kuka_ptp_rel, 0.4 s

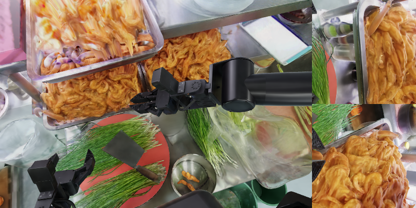R joints 66 -121 -58 -125 -85 16 1, 455 -22 414, 38 72 -58, 90 -44 5, 15. L joints 24 21 18 -159 53 71 23, 378 218 338, 81 -15 -57, -17 -99 2, 103. Camera 145 -2 1029, 42 -13 -90, -29 -96 0

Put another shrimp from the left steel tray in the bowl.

R: PTP_REL {A1 -3.88, A2 7.47, A3 5.11, A4 -7.69, A5 -2.27, A6 14.19, A7 -4.12}
R: GRIP(11.2)
